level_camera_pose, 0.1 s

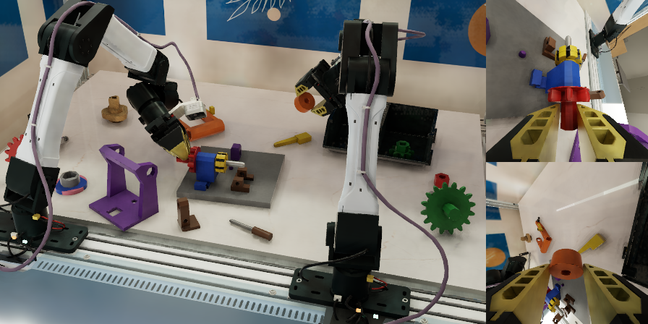R 149 637 1316, -57 71 42, 68 69 -24, 44. L -123 687 1148, 58 51 -63, -14 -70 -70, 20. Camera 756, 0 52 85, 100 0 0
R537659579443571542568569476044 L469672537558551437486430430020

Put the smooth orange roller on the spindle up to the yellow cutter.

R532649579437561548572569506000 L469672537558551437486430430000
